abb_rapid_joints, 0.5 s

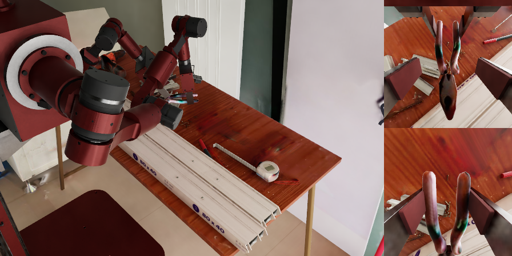R joints 153 -116 -88 -51 -22 112 52, 538 -79 97, 9 -9 -99, -63 -78 1, 50. L joints -108 -117 149 -105 11 105 -18, 468 -23 142, 43 -35 -83, -63 -78 1, 78. Camera -267 -934 873, 54 57 -62, 73 -69 0
T_ROB_R: MoveAbsJ [153.1,-116.1,-88.2,-51.4,-21.6,112.1,52.5], vmax, fine, tool0;
T_ROB_R: g_MoveTo 50.3;
T_ROB_L: MoveAbsJ [-107.8,-116.9,148.8,-104.6,11.0,105.0,-18.3], vmax, fine, tool0;
T_ROB_L: g_MoveTo 78.3;

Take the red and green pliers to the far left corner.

T_ROB_R: MoveAbsJ [152.9,-115.8,-88.1,-51.8,-21.4,112.1,52.2], vmax, fine, tool0;
T_ROB_R: g_MoveTo 7.9;
T_ROB_L: MoveAbsJ [-105.1,-116.7,146.1,-98.8,12.2,97.0,-15.3], vmax, fine, tool0;
T_ROB_L: g_MoveTo 37.9;
